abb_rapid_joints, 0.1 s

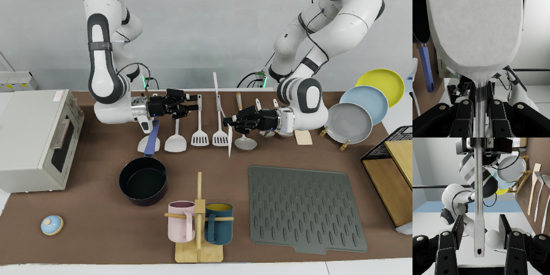R joints 46 7 -36 -134 100 88 -48, 455 -57 247, -6 100 7, -3 7 -100, 47. L joints 49 31 -75 -122 -88 125 47, 551 49 256, 9 -99 6, 1 6 100, 14. Camera 1056 -53 883, -58 4 -82, 3 100 2
T_ROB_R: MoveAbsJ [45.6,6.6,-36.5,-134.0,100.1,87.9,-47.7], vmax, fine, tool0;
T_ROB_R: g_MoveTo 47.0;
T_ROB_L: MoveAbsJ [49.5,31.2,-75.0,-122.4,-88.0,125.1,47.3], vmax, fine, tool0;
T_ROB_L: g_MoveTo 14.0;

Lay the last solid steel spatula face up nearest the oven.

T_ROB_R: MoveAbsJ [47.3,11.3,-33.3,-129.7,104.4,89.2,-48.9], vmax, fine, tool0;
T_ROB_R: g_MoveTo 46.4;
T_ROB_L: MoveAbsJ [45.6,34.0,-73.8,-122.2,-88.9,127.6,50.5], vmax, fine, tool0;
T_ROB_L: g_MoveTo 0.0;
